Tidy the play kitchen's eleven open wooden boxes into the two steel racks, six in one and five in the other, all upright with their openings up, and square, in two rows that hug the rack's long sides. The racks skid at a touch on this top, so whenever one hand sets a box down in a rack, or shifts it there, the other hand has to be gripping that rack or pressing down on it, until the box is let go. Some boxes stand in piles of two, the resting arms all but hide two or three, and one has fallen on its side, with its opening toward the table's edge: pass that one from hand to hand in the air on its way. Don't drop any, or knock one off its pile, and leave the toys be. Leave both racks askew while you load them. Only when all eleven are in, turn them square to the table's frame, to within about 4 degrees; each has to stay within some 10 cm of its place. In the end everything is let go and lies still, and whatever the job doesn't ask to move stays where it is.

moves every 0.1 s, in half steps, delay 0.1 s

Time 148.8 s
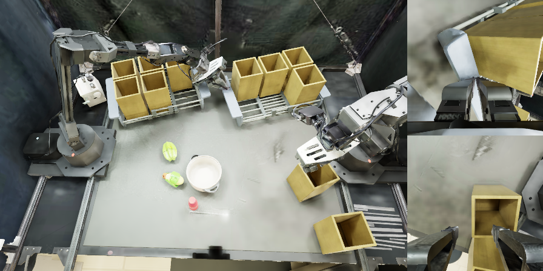C561 R567666310499600499406499466044 L517686405572569493431572510000

R502524492 L482540495498502508506
R504510498 L480538495498502508506
R504506498 L482540495498502510505
R504506498 L480540495498502510505
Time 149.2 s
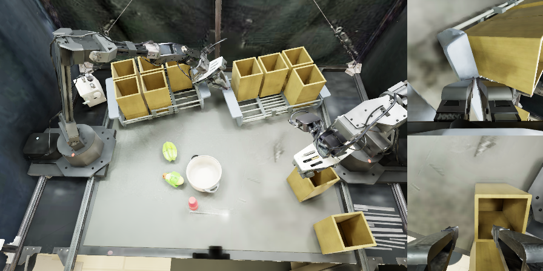C561 R567668310499600499406498466044 L517686405572569493432572510000

R502506498 L480540495498502510505
R504504498 L482540493498502508505
L480540495498502510505
L482538493500504510506
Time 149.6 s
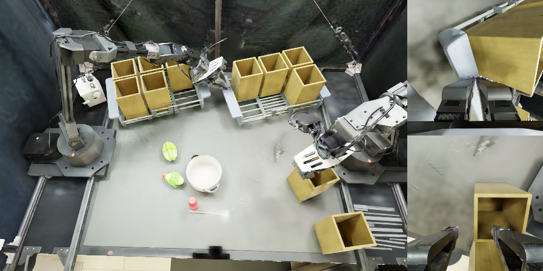C561 R567669309499600500406499465044 L517686405572569493432572510000

L482540493498502510506
L480540495498502510505
L482538495498502508505
L480540495498502510505
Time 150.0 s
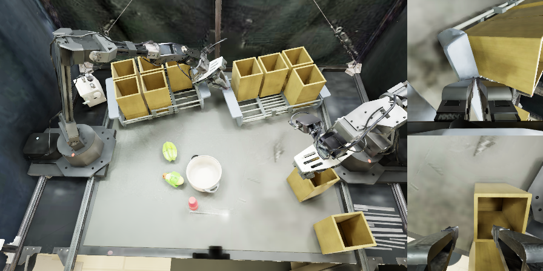C561 R567669309499600500406499465044 L517686405572569493431572510000

L482538495498502508506
L482536495498502508506
R500524500 L482538495498502508505
R500548500 L482538493498502510505
